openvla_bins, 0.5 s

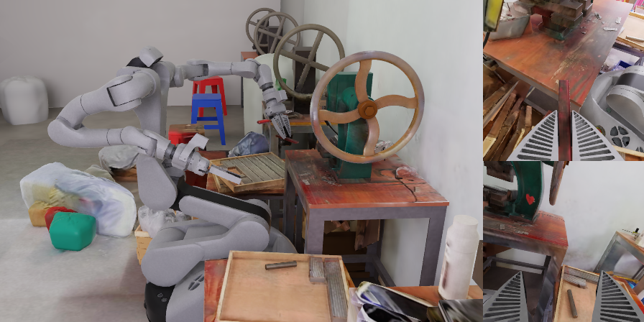R -13 63 1641, 92 38 4, 2 6 -100, 119. L 213 -123 2219, 34 92 -19, -83 19 -52, 20. Camera 915, 0 -94 -34

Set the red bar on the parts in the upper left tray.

128 128 128 128 128 128 254 123 147 168 128 128 128 29
